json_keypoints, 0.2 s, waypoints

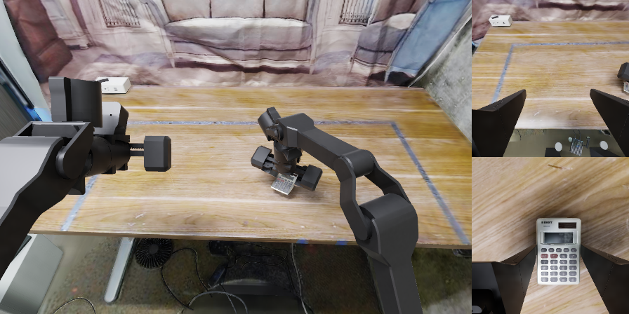R 468 -93 36, 24 -13 -96, -49 -87 0, 52. L 351 250 264, 74 0 -67, 0 -100 -1, 86. Camera -13 25 630, 69 4 -72, 3 -100 -2
{"right": {"points": [439.6, -77.3, 151.8, 486.0, -61.5, 36.5, 450.6, -124.6, 36.3]}, "left": {"points": [261.1, 249.3, 343.9, 350.4, 196.8, 263.5, 350.6, 302.7, 264.2]}}

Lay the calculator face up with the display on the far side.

{"right": {"points": [432.8, -41.7, 151.0, 473.8, -20.9, 36.0, 458.5, -80.4, 36.2]}, "left": {"points": [261.1, 249.4, 343.9, 350.4, 196.8, 263.5, 350.6, 302.8, 264.2]}}
